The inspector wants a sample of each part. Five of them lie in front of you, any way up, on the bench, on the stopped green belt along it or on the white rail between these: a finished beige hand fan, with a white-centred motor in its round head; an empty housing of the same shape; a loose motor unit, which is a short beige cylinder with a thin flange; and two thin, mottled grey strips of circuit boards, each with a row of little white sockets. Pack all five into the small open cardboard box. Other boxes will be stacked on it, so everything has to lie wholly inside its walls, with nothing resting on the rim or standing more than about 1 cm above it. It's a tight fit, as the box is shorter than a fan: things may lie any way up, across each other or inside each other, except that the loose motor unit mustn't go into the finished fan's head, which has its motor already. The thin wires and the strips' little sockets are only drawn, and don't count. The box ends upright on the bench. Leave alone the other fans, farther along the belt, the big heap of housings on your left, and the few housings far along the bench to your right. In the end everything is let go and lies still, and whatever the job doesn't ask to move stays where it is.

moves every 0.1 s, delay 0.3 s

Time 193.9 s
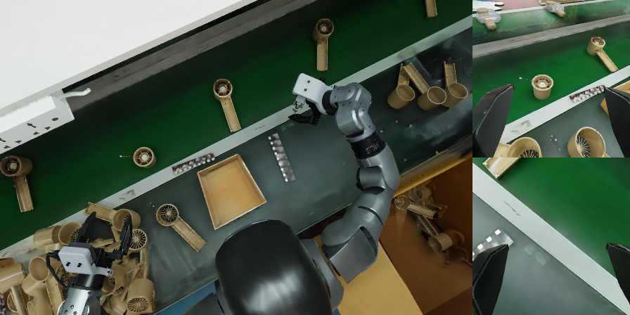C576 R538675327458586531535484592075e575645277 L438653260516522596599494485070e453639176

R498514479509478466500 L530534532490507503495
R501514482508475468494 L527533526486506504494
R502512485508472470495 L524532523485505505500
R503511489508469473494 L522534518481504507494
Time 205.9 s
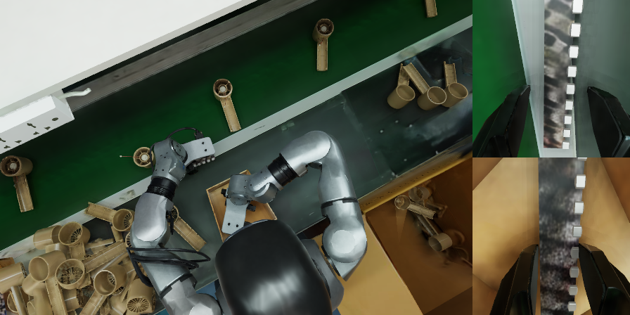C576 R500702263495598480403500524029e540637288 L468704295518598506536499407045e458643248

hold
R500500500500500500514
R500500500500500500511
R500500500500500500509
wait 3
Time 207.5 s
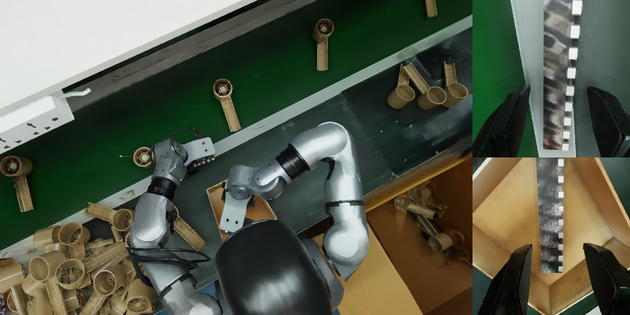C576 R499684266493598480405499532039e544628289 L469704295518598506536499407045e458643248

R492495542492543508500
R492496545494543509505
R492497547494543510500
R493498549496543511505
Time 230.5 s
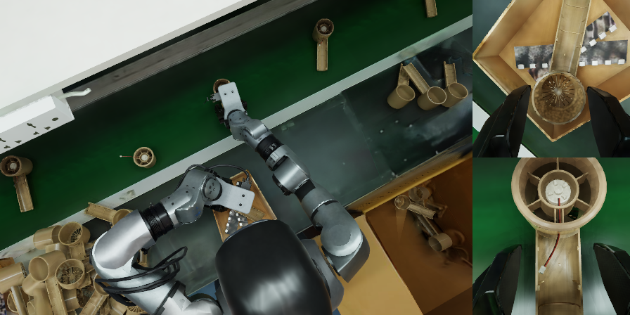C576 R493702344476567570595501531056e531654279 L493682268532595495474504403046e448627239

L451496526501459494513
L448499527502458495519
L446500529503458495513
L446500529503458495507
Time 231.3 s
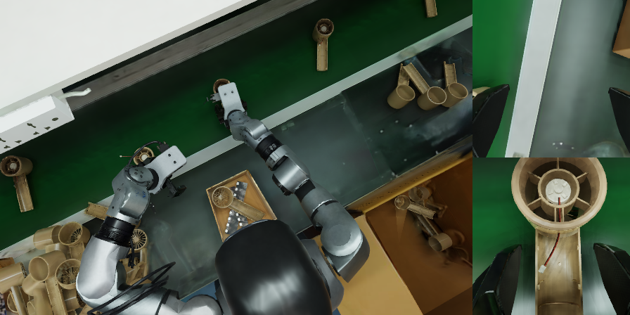C576 R493702344477567570595501531056e531654279 L455683285528591530572501431080e442632229

L463497520505467497500
L468495514504475500500
L480498510503482499500
L492498506502491499500
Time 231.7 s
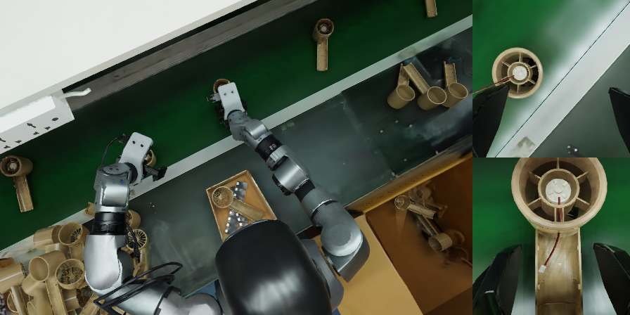C576 R493702344477567570595501531056e531654279 L442684293516589543594500465080e443635231

L498497504502496498500
L501498502
L503498503
L503498503
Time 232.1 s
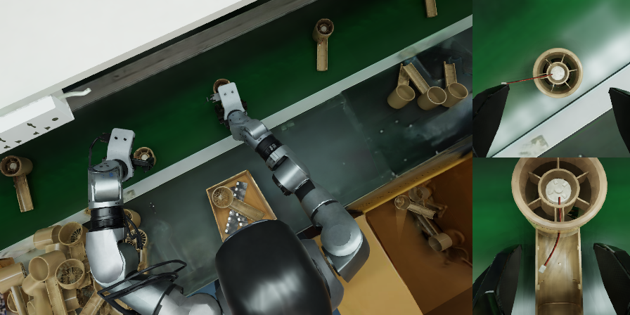C576 R493702344477567570595501531056e531654279 L434684295506588547599502485080e444636234

L504498503
L504498503
L504498503
L503497503
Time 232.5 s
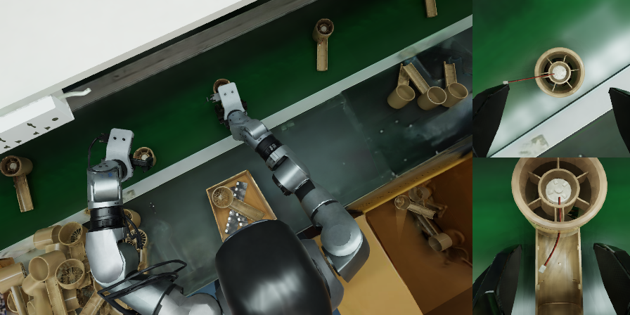C576 R493702344477567570595501531056e531654279 L433684295505588547599501486080e444636234

L503498503
L503498503
L503497503
L503497503
R500500500500500500460 L503497503
R500500500500500500460 L503497503
R500500500500500500460 L503497503
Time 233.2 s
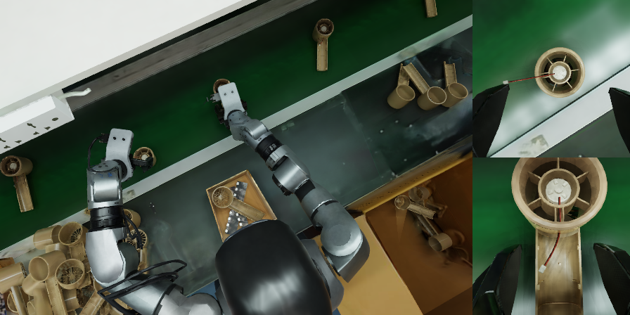C576 R493702344477567570595501531056e531654279 L433684295506588547599501487080e444636234

R500500500500500500468 L503497503
R500500500500500500468 L503497502
R500500501500500500468 L503497502
R500487500 L503497502
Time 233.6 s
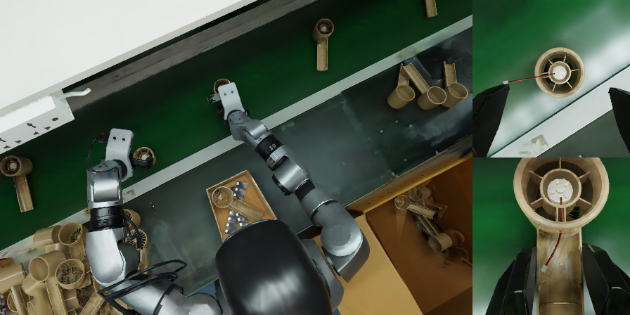C576 R493702344477567570595501531033e531654279 L433684295506588547599501487080e444636234

R501475500 L502498502
R499453492499493501490 L502498502
R497438483498485502490 L501498501
R499443468497472501490 L501498501
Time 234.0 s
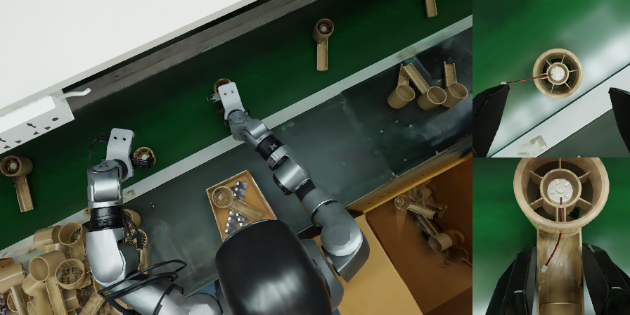C576 R493700344478568570595499531033e532654279 L434684296506588547599500486080e444636234

R497454454496463500490 L501498501
R498474446495458499490
R495485442495455499490
R499494443496455498490
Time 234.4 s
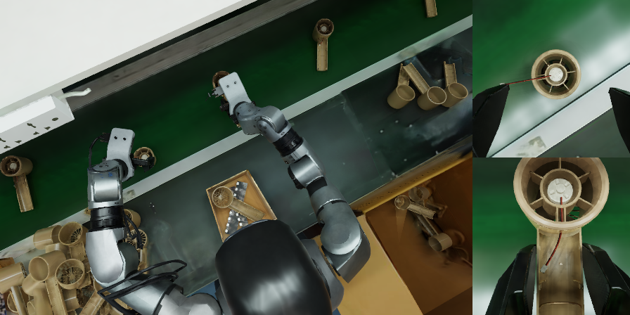C576 R495683338465569564587498550033e541654282 L434683296507588547599500486080e444636234

R498498442495455498490
R499498444496456498490
R500497447498457498490
R501496449499458498490
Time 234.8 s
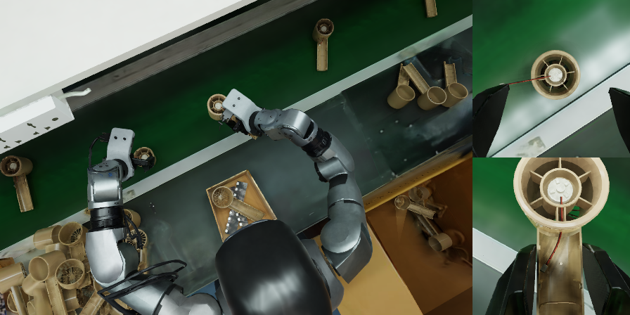C576 R495678320442573535550498587033e555649284 L434683296507588548599500486080e444636234

R500495448500457499490
R502495451501457498490
R503495451502457498490
R503495453502458499490
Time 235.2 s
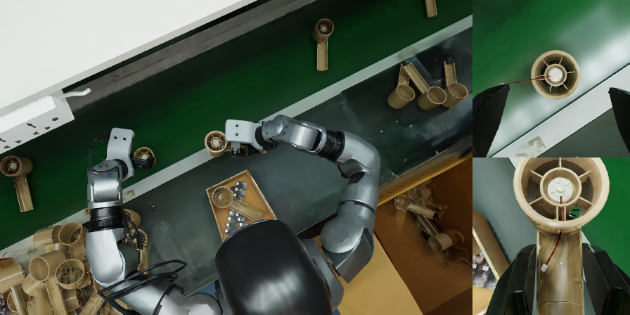C576 R496678297437577494492502600033e564642284 L434683296507588548599500486080e444636234

R505496453502458499490
R505495455503458499490
R505496454504458499490
R504497460504463500490
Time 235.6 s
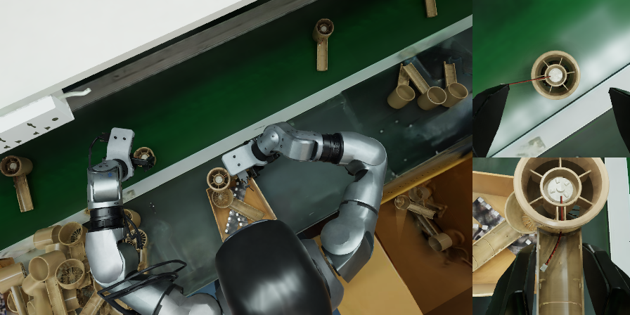C576 R498678281449579467448502585033e564638285 L434683296507588548599500486080e444636234

R504498464503468500490
R502497476502477500490
R501497484502483500490
R499497494501492501490
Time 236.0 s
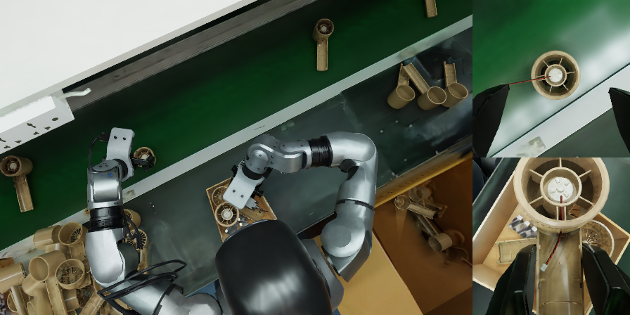C576 R500678263475582449411501546033e558638287 L434683296507588548599500486080e444636234

R498497499
R497496502
R497496503
R497496503
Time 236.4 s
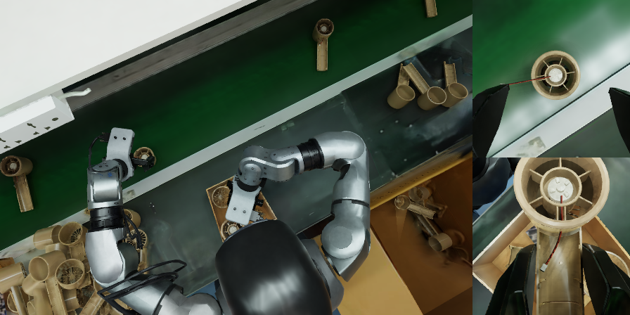C576 R501678258484583447405502532033e554638288 L434683296507587548599500486080e444636234

R497496504
R497496504
R497496504
R496496504
R496496504
R496497503
R497497503
R497497503
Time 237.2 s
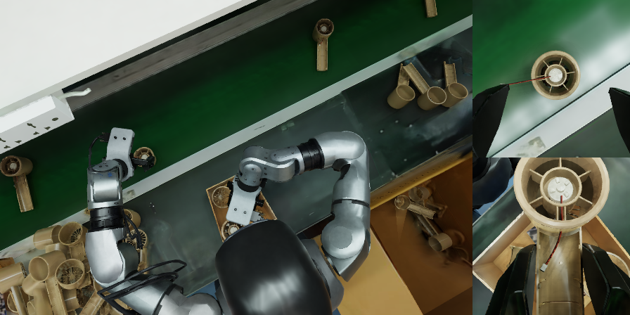C576 R501678258484583447405502531033e554638288 L434683296507587548599500486080e444636234

R496505505501502501490
R496513507502502501490
R497520505 L500511504
R497522501 L500521507
R497522500 L499532508
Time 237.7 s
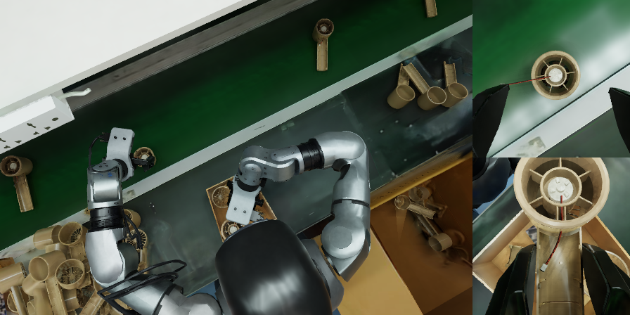C576 R501679259484584448405501532033e554639288 L434683296507587548599500486080e444637234

R497522501 L496535505
R498520502 L495529503
R498517501 L497523502
R498509501 L497514500
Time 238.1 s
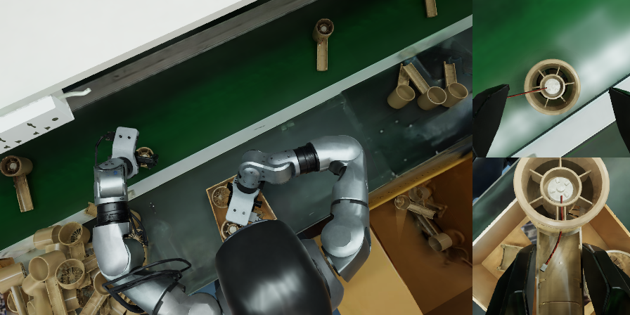C576 R501687258483584448405501532033e554642287 L435689299508587549599499486080e446640236

R498503501 L498509498
R498500501 L498505497
R498500501 L500505497
R498500501 L500505497
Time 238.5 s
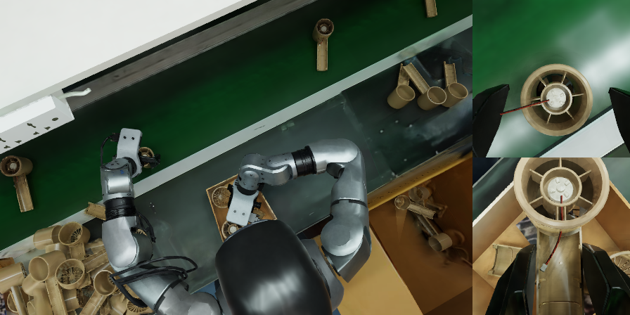C576 R501692258483584449405501532033e554645286 L435695301507586550599499486080e448643239

R498499501 L500505497
R498499501 L500505497
R498499501 L500505497
R498499501 L500505497
R498499501 L500505497
R498499501 L500505497
R498499501 L500505497
R498499501 L500505497
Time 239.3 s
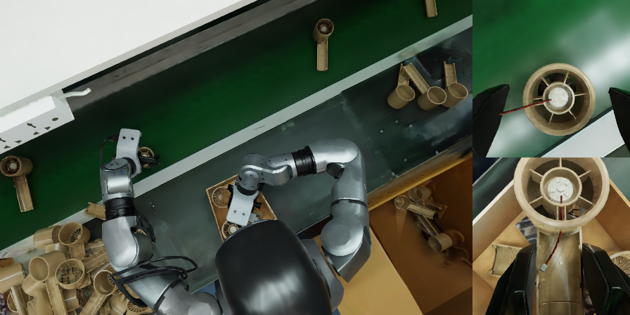C576 R501692258483584449405501532033e554645286 L434695301507586550599500487080e448643239

L500504497
L500504497
L500503498
L500503498
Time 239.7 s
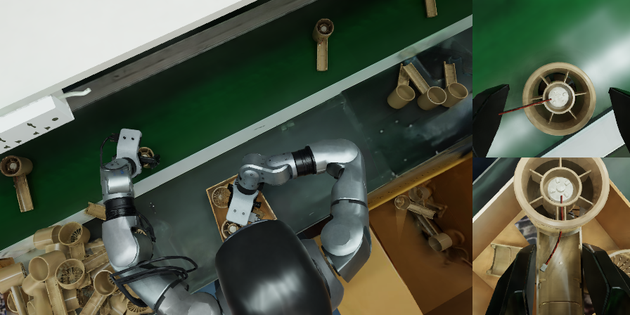C576 R500692259483584449406501533033e554645286 L434696300507587549599500486080e448643239

L500503498
L500503498
L500503498
L500503498
L500503498
L500503498
L500502498
L500502498
L500502498
L499502498
L499502498
R500500500500500500514 L499502498499500501460
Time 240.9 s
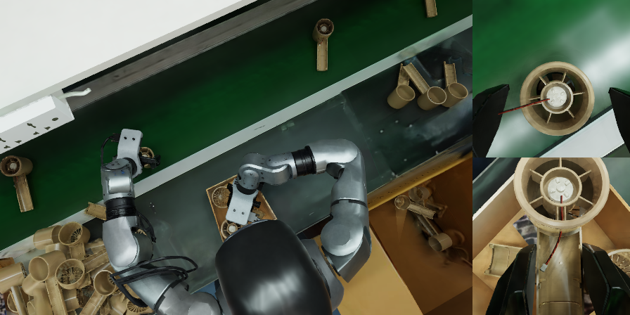C576 R500692259482584449406500533033e554645286 L435696300507587549599500486080e448643239

R500500500500500500511 L499502498499500501460
R500500500500500500509 L499502498499500501460
L499502498499500500460
L499502498499500500460
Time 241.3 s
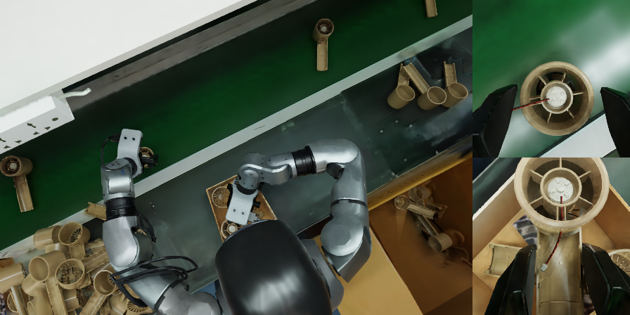C576 R500692259482584449406500533042e554645286 L435696300507587549599500486055e448643239

L499502498499500500460
R500491500 L498491498
R500482500 L498479498
R503470506496504502506 L508458495499504501490
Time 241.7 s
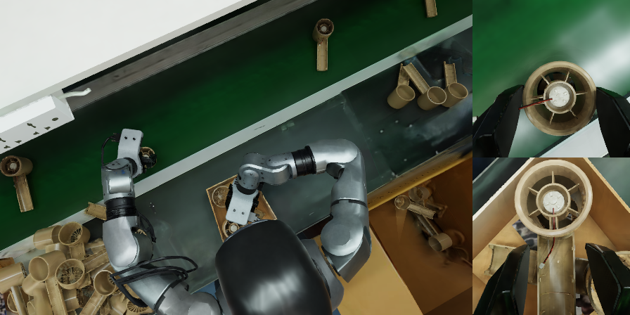C576 R500692259482584449406500533042e555644286 L435696300507587549599500485055e448642238

R506464512491509503506 L518445491499509501490
R509471524483518507515 L540449482498520501490
R511479530477523511512 L557460475497528501490
R511485539477527515518 L568477467496535503490
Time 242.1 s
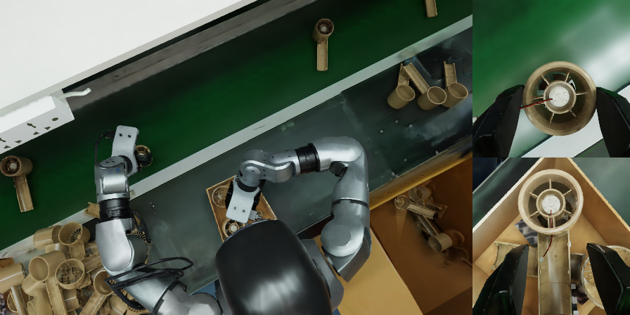C576 R501686261479583448407499536046e557643286 L434686299506587548599502484055e446638237

R509483540479527519513 L573487465497538503490
R508485537483524518515 L573494464498539504490
R506485534486521517509 L574496464499539504490
R504488526491515514508 L572496465501539504490
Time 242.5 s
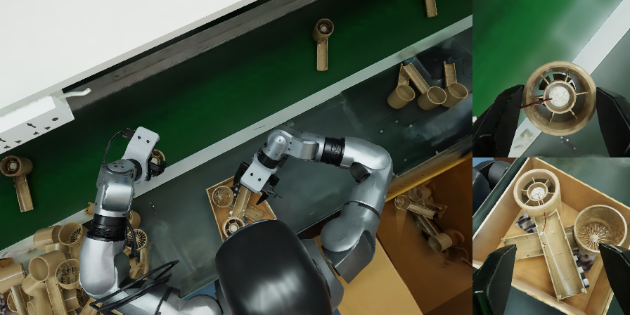C576 R506680273451562439423503564070e570642281 L455673289519590540585505448055e442630230

R505491520493512510500 L568497464501538504490
R502493511497507506500 L560500469501532503490
R501495506498503503500 L550503473501526503490e510505521
R500496502 L531509483501515501490
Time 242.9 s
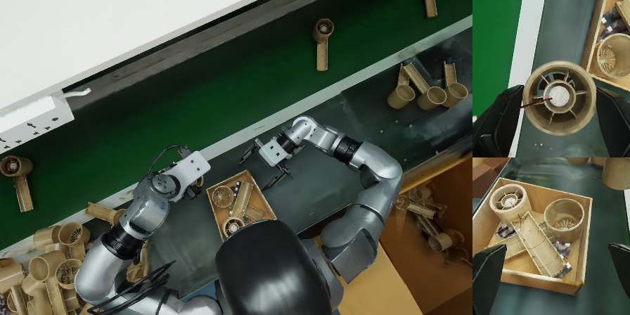C576 R508677282430544444438501578081e575645277 L480672276531591527552508415055e442629231

R501498502 L518512490501507500490
R500497501 L506509496
R500497501e500494502 L504503499
R500498501e500494502
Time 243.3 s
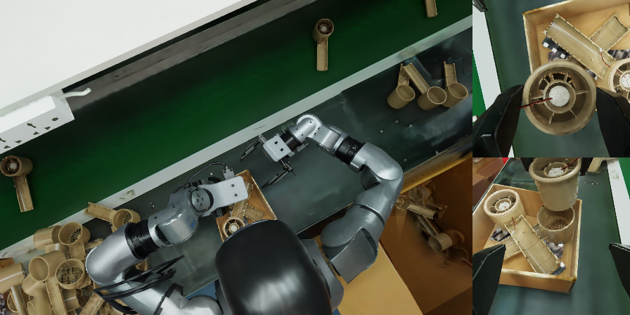C576 R509677283428542445440501580081e575645277 L493674269534592521530510405055e445630236

hold
hold
R501498502
R501498502
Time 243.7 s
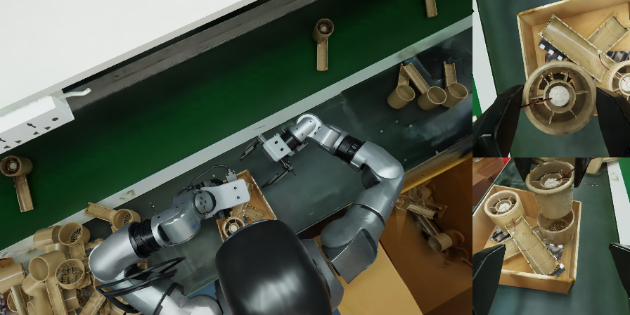C576 R509676283428541444439501579081e575644277 L494675268534592521529511405055e445632236

hold
hold
hold
L502502503497500501490
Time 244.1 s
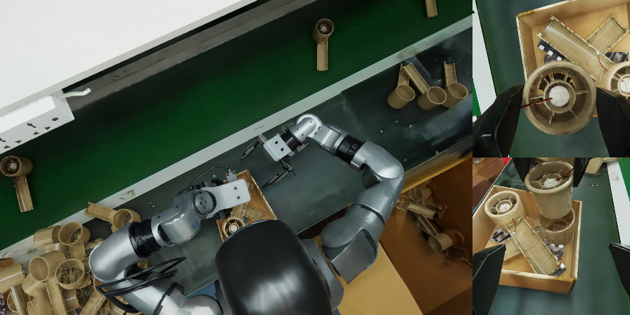C576 R509676283428541444439501580081e575644277 L494675268535592521529510405055e445632237

L503504507494499501490
L501507506495499501490
L496508506498498502490
L496506503e499494498
L497504502e499493498
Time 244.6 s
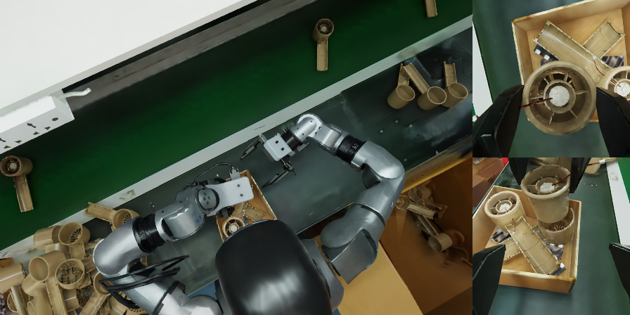C576 R509676283427541445440501580081e575644277 L496676269535592516529506404055e447632238

L498502501
L500502499
hold
hold
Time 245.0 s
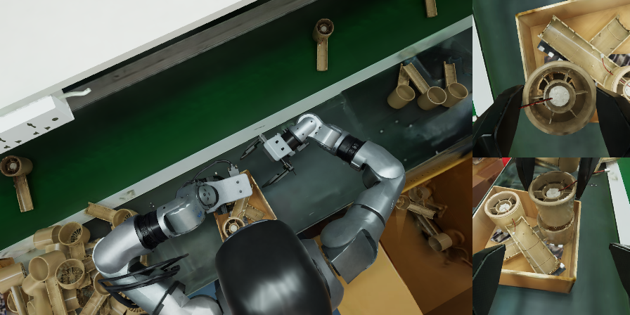C576 R509676283427541445440501580081e575644277 L495678270534593516529506404055e447631239

hold
hold
hold
hold
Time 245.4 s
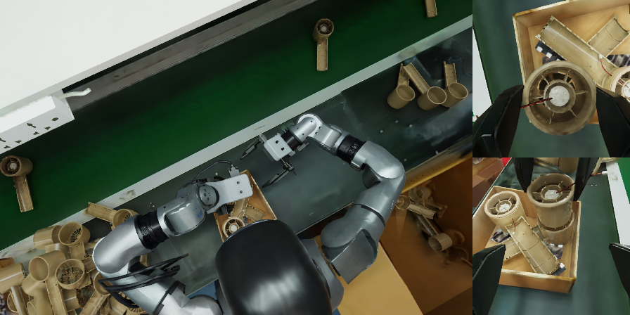C576 R509676283427541445440501580081e575644277 L495678270534593516529506405055e447631239

hold
L499502500
L499504500
L499506500
L498508500
L497510501
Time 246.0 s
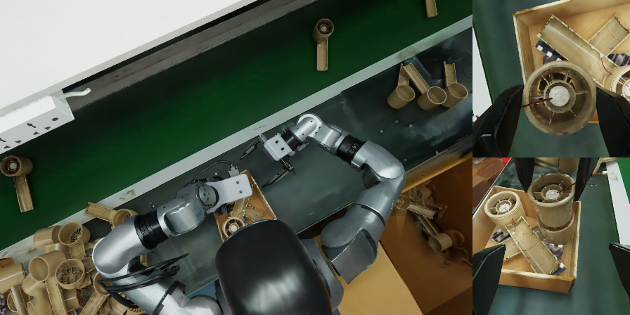C576 R509676283427541445440501580081e575644277 L495678270534593516529505405055e447631239

L497511502
L498512501
L498513501
L498511501
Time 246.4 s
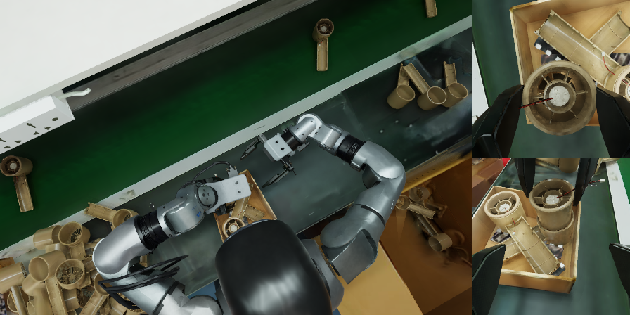C576 R509676283427541445440501580081e575644277 L494681269534593515530505405055e446632238

L498509502
L498507502
L498506501
L499504501
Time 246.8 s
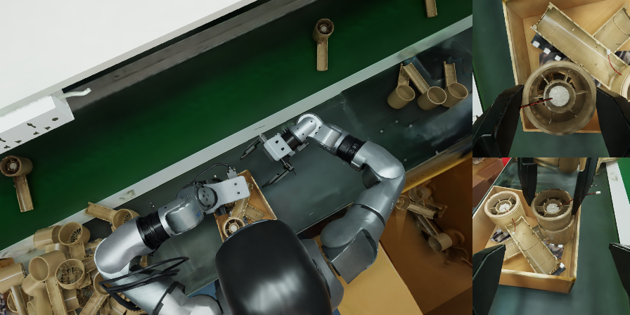C576 R509676283427541445440501580081e575644277 L494685269534593515530504405055e446634238

L499502500
hold
hold
L500501500500500500514
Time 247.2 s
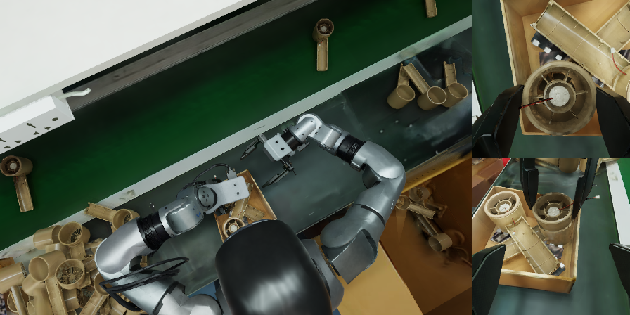C576 R509676283427541445440501580081e575644277 L493686270534593515530505405055e446635237

L499501501500500500513
L499501501501500500511
hold
hold
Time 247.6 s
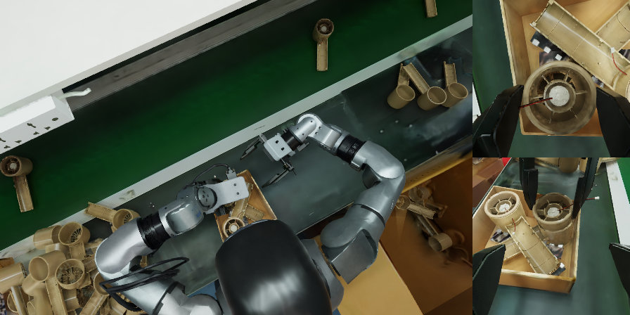C576 R509676283427541445440501580081e575644277 L493686270534593515530505405066e446635237

hold
L500489500
L499478500
L479471500501504488507
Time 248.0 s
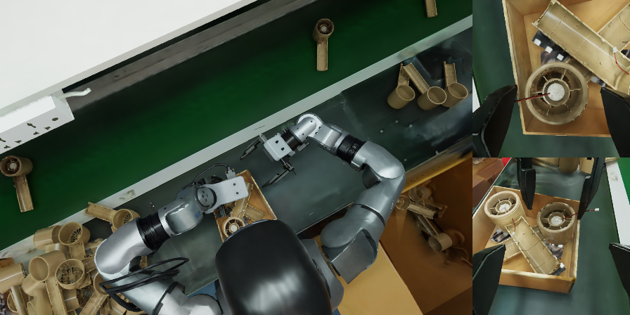C576 R509676283427541445440501580081e575644277 L493686270534593516530505405067e445635237

L461472499501509476507
L447481503505512472510
L454489502506517472507
L462493503505514478506
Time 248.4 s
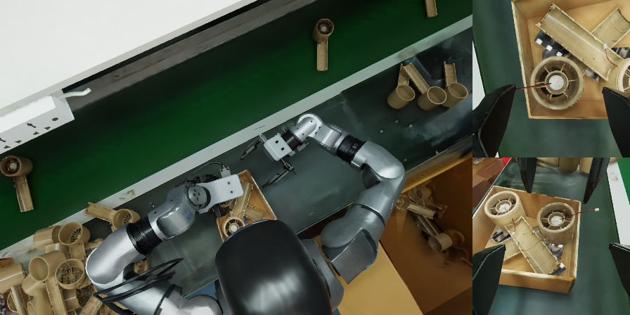C576 R509676283427541445440501580081e575644277 L488680270542590516531502405071e443632232

L470492504505509484500
L485493504504505492500
L494495502503502496500
L500495502502501498500
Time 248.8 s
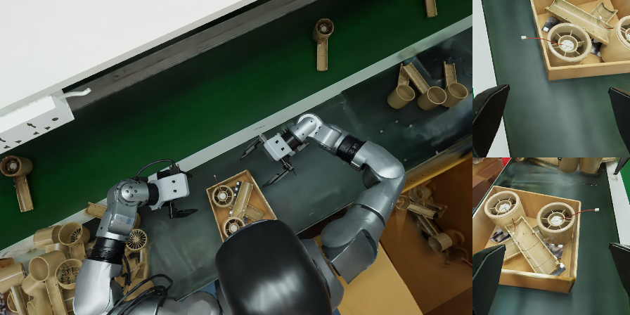C576 R509676283427541445440501580081e575644277 L473677270569572510518497402080e439636219

L502496501
L502497501
L502497501
L502497501
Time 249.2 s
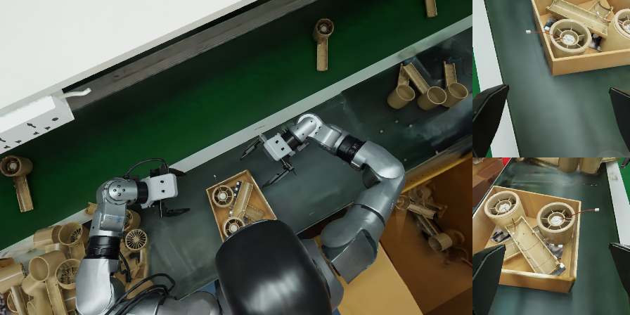C576 R509676283427541445440501580081e575644277 L469676271572569510514499401081e439637220

L502497501
L502497501
L501497501
L501497501
L501497501
L502497501
L502497501
L501498501
L501498501
L501498501
L501498500
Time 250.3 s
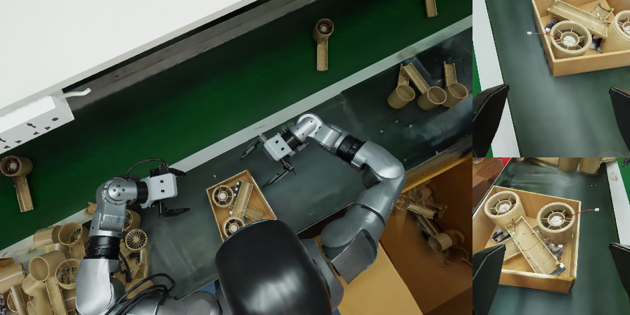C576 R509676283427541445440501580081e575644277 L470676271572568510514500401081e439637220

L501498501
L501498501
hold
L501499501
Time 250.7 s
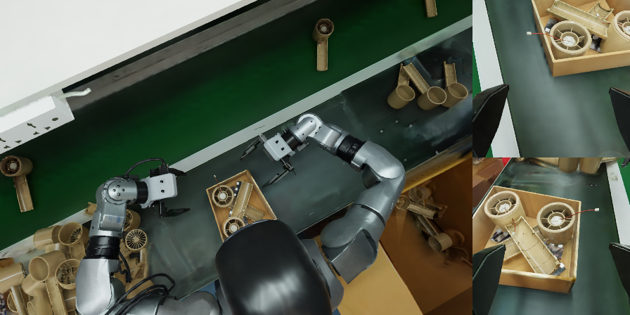C576 R509676283427541445440501580081e575644277 L470676271572568510514500401081e439637220

L502499501
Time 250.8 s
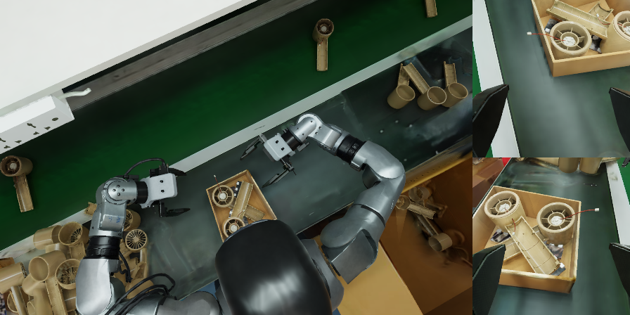C576 R509676283427541445440501580081e575644277 L470676271572568510514500401081e439637220

done
